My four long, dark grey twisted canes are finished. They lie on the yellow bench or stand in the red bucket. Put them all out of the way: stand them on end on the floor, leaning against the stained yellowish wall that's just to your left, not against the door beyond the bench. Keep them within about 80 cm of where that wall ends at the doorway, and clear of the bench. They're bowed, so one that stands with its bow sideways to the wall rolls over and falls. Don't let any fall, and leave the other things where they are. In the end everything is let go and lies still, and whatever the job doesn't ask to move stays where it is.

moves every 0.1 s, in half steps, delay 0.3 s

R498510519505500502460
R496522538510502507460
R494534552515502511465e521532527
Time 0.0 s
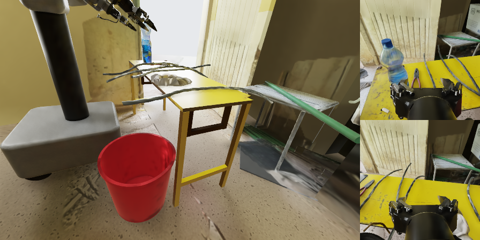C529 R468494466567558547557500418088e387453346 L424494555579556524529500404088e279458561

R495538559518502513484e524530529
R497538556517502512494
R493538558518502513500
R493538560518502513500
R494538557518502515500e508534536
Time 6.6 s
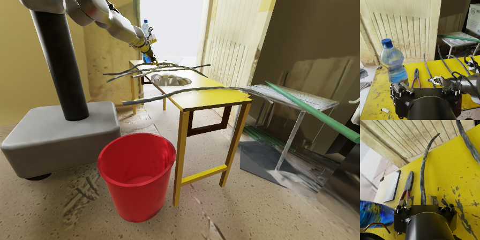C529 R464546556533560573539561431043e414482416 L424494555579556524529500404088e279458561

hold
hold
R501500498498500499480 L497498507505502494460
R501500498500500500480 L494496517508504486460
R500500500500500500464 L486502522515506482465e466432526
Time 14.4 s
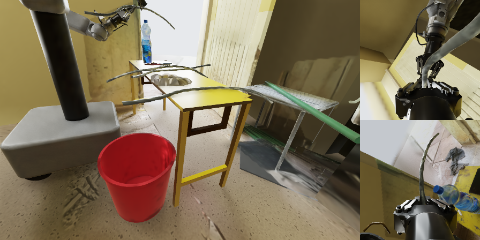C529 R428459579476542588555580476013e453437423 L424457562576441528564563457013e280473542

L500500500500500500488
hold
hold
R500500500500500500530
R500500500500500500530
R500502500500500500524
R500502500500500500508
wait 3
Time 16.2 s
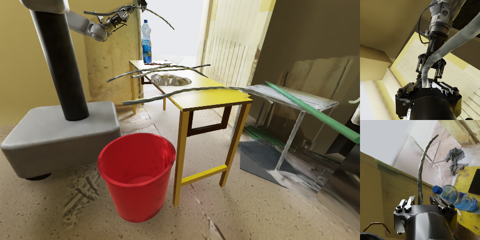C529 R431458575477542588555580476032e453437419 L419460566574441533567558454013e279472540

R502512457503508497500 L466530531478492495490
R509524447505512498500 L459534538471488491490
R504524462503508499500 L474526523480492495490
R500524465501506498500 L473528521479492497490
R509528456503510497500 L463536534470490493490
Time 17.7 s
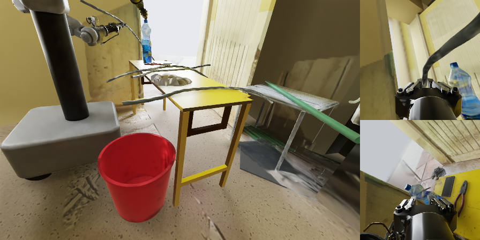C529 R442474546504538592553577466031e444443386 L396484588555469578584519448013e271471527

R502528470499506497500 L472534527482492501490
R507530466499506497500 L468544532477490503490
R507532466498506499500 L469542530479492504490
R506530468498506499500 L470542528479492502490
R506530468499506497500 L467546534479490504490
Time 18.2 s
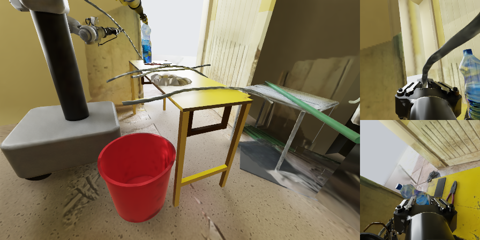C529 R446482536512538592553576462031e440443378 L387497596547490588588508454013e268469526

R508532467499508497500e478508475 L467548534478490505490
R508532468498508499500e479510478 L469546534480492504490
R508528468498506499500 L469548534480492504490
R511526470499506497500 L467552535480490506490
R506518481 L479530521489494504490
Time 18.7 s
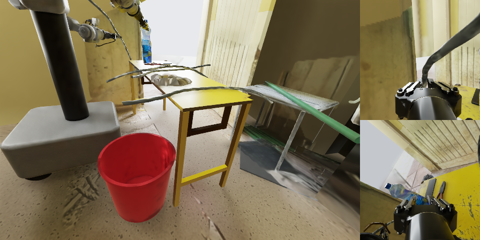C529 R449491528520539590552574457031e436443372 L379510604540510591592502460013e266466527

R503522479498504499500 L481530522489494504490
R510526472496506498500 L474548528482492505490
R510536467496508498500 L468552536480490504490
R506522481 L482528525490494502490
R505526480498504499500 L482530525488494501490
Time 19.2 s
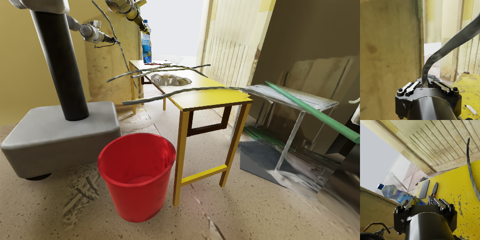C529 R451496522524540589551573454031e433443368 L373521610533525591594501466013e266466529

R512528473499506497500 L478548530481490503490
R514538465496506498500 L472550538480488504490
R514538465496508498500 L475550537479488502490
R516538465496508498500 L472550538479486502490
R509538469498506499500 L475544535481488503490
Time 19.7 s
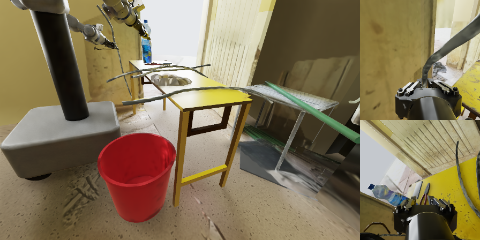C529 R455504514531540586550571450031e430443365 L365534617523542588597499475013e267466531

R515538467498508499500e482510487 L477544536480486500490
R515544463496508498500e480510486 L475550537478484499490
R514534469496508498500 L479540532483486499490
R517536468496508498500 L479540532481486498490
R519540463497508497500 L478550534477482496490
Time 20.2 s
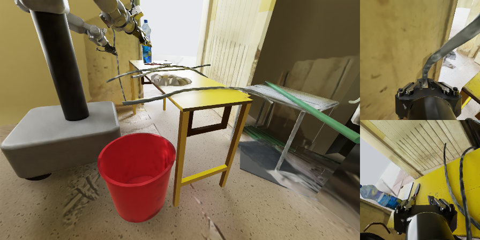C529 R458513506537541583547569445031e427444362 L359548625512559580599496487013e271469534

R514536469498506499500 L482534531486486498490
R513540471498508499500 L482536531484484497490
R517544466499510497500 L477552531476480496490
R510538474498506499500 L482532531485486495490
R511536476498506499500 L482530531486486496490
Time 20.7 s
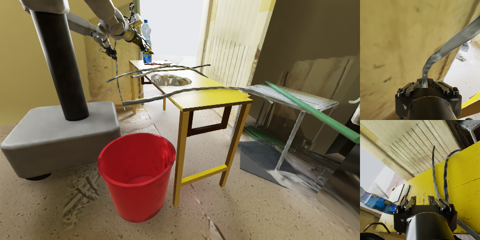C529 R463522498544541580545567441031e424445360 L353560631504573568600493502013e278473537

R514534478498508499500 L479542528482484496490
R513540475498508499500 L480536535485484495490
R508522486 L489518524491492496490
R505518494 L492514518495494498490
R507514499500504500500 L491518516494494499490
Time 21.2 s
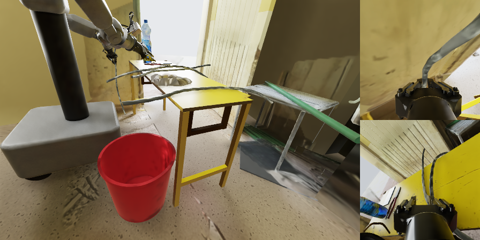C529 R466530492549542576542566437031e423448361 L349568637499582557599491515013e283476540

R508516497e489518504 L490518517494494499490
R504514500e488516501 L493514516495494498490
R509510500500504500500 L494512513496496498490
R506506501 L497510512496496498490
R504506500 L498510510
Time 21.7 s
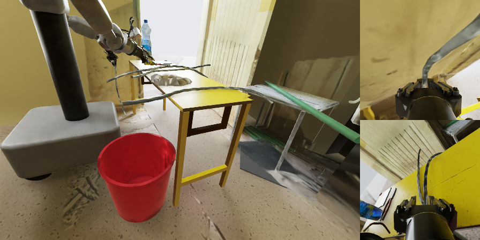C529 R468535490551542575540565436031e421450361 L346573641497585552598491520013e287477543

R507508499500502500500 L497508512497498497490
R506506501503504499500 L495508511496496498490
R504502502 L496502509
L503500503
hold
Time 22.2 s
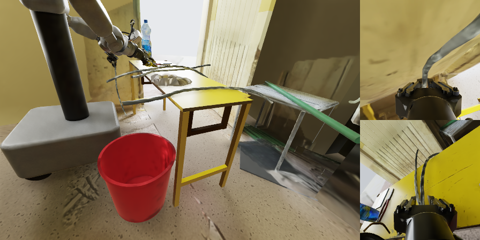C529 R469536490553541574539565436031e421452362 L345575642496587550597491523013e289477544

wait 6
L500502504
L499506508
L495508511501500498490
L495508511
L493508510
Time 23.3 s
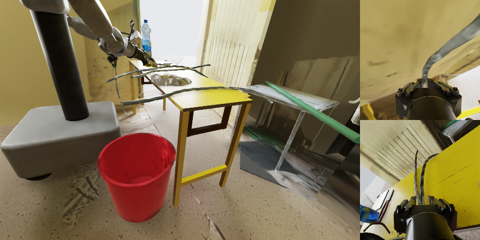C529 R469536490553541574539566436031e420453362 L345576644497587549597490524013e290477545

L494508513
L497510507
L497510503
L500510500
L500510500
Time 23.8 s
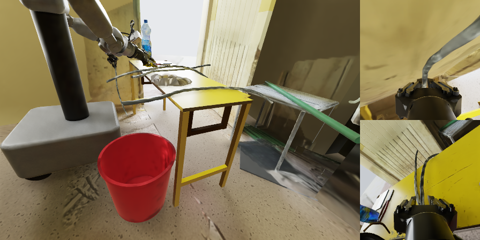C529 R469536490553541574539566436031e420453362 L344578646497587550597490524013e291477546

L501512498
L498512499
L500500500
L500500500
hold
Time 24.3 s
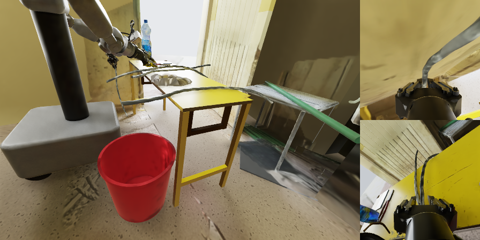C529 R469536490553541574539566436031e420453362 L345580647498586550597489523013e293478547

hold
hold
hold
R515514520 L498500499501500498530
R531528543 L498500499501500498530
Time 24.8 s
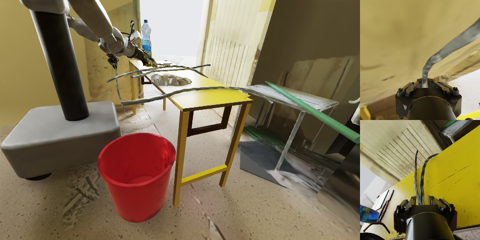C529 R469536490553541574539566436031e421454364 L345580647497587550597490524013e293478547

R536526547 L496502498500500500524
R536524536 L500500500500500500507
R525520522 L500484489
R516512514 L502468481
R507506503498500499492 L505450474509506500500
R504500502498500499492 L506440468517510501500
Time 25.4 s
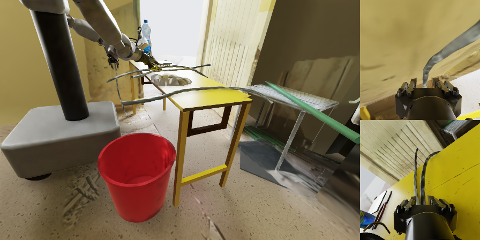C529 R476542500553541574539566436031e422459371 L344579646497587550597490524041e291477546

R502500501498500499495 L504454467514508502500
R499500502500500500475 L508452467517508501500
R497500501500500500476 L508442467523510502500
R498502499500500500487 L508462467514510502500
R498502499500500500489 L511462466514510502500
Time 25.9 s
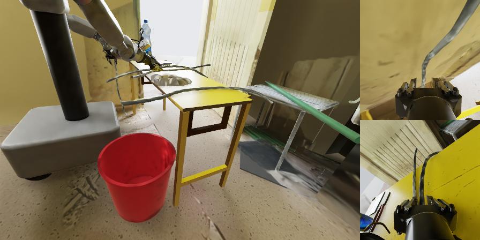C529 R477543501554541574539565435013e423460373 L345564639499578563598488516041e281474538

R498500499500500500489 L512444468523510502500
R498500499500500500489 L510466467514508502500
R499476502 L510466467514510502500
R499454502 L516446470523512502500
R493412515503496493490 L521444454523514504500
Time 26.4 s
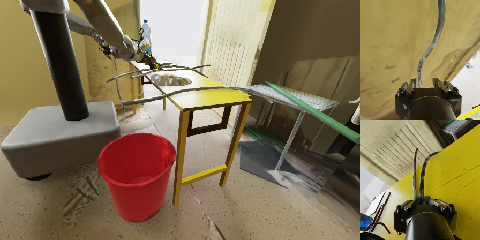C529 R477543501554541574539565435013e423459372 L347555632502569573599489508041e273471532

R488384527507494485490 L523444453523514504500
R479392532507494484490e494486480 L522452462521512503500
R475414531507494485490e491496487 L517466466516510503500
R474428523506494487490 L515468472514510502500
R484450515504494491490 L512480479509506500500
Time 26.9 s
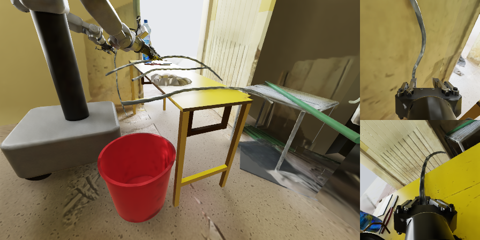C529 R474522504555535576547562438013e424455368 L352539624509550586599492494041e267468527

R480450520505492489490 L512480479511506500500
R473442525507490485490 L515470476514508502500
R466432531508488486490 L518470471514508502500
R478454521504490491490 L514480480508506501500
R475458522505488489490 L514480480508506501500
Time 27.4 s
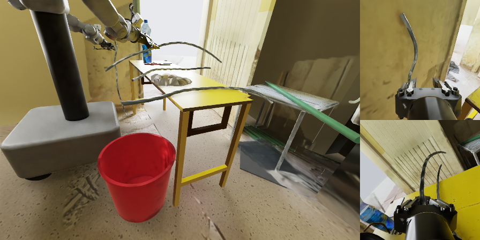C529 R468509509552526581558559444013e424453366 L355531619514539591599495486041e265466525

R465450530506484487490e496502498 L516468479514508502500
R458442536508482486490e496502498 L521468472516510503500
R473456525506490492490 L514482480510506502500
R471462526505488494490 L516482479508506501500
R458454534507480490490 L521468477514508502500
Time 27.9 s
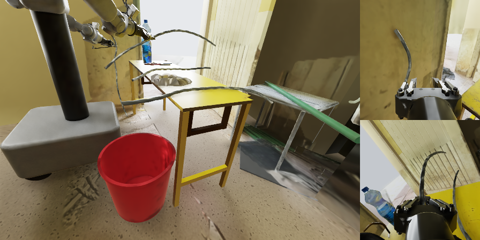C529 R460498515545517588569555454013e424452366 L359524615519528594598499480041e264465524

R451448540507478490490 L524466471514508502500
R468464527505486494490 L514482480508506501500
R465464530504484495490 L518480480510506502500
R455464537502478495490 L524470476514508504500
R450452543505476494490 L528468471514510502500
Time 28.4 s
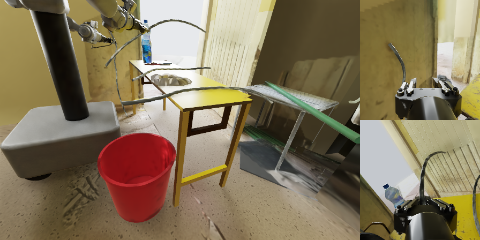C529 R451490522534511593578552466013e426452367 L364518610524519595597503475041e264466523

R467466529503484497490 L519478482511506500500
R463472529501484498490 L519480482510506502500
R452470538500480500490 L528470477514508502500
R444460547502476501490 L532468473514508502500
R465472530500484500490 L522480481508506501500
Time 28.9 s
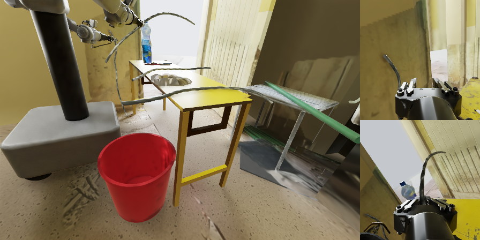C529 R440483531516510598585549481013e429452371 L369509604531507595595510469041e265466522

R465476530497484501490e509508519 L523478482510506502500
R450476539496478505490e511512529 L532468477516508503500
R446462548497478507490 L536466473516508503500
R471474531498486504490 L523482482508504501500
R469478530496486505490 L526480481511506500500e509512484
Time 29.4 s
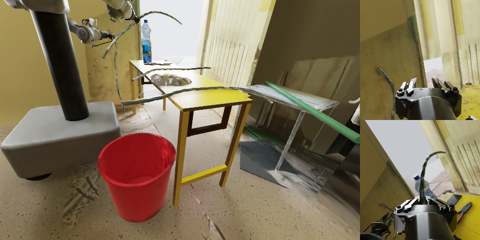C529 R427477541497514599585552496013e433453377 L376501599536495593592516465041e266468521

R456484539489484510490 L536466474516508503500e514516484
R452476544490482508490 L536470474516506503500
R453480545486484511490 L544464471519506502500
R455484546480486515490 L550464468523508504500
R465482535486488511490 L539474476516506503500
